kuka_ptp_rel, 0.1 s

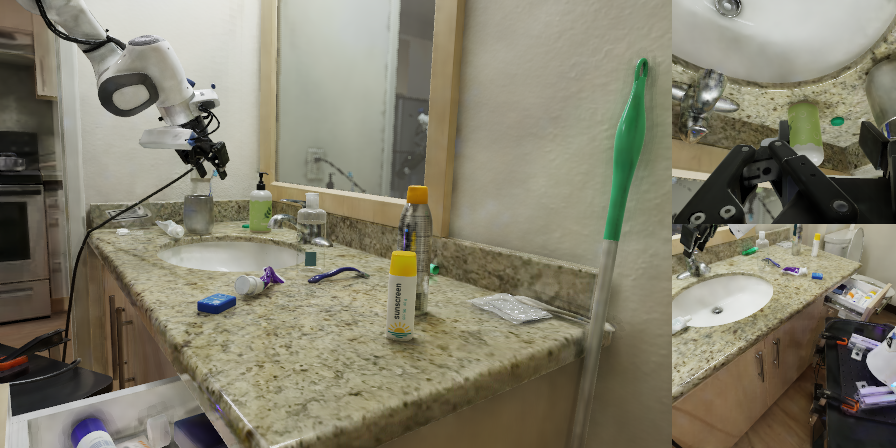R joints -1 4 -6 -133 40 172 -45, 632 -116 180, 60 0 -80, 2 100 2, 60. Camera -278 -844 235, 91 39 -15, 40 -92 3

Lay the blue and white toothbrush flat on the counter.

PTP_REL {A1 -0.10, A2 1.07, A3 1.86, A4 1.20, A5 3.43, A6 1.66, A7 -2.00}
GRIP(60.4)
